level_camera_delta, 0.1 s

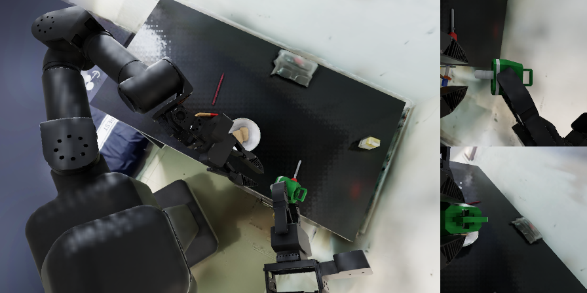R 151 538 15, 7 47 88, 57 71 -43, 40. L 86 563 48, 78 39 -49, -47 -14 -87, 29. Camera 808, 0 98 21, 100 0 0

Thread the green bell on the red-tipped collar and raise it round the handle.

R500500500500500500460 L461500528497498510501
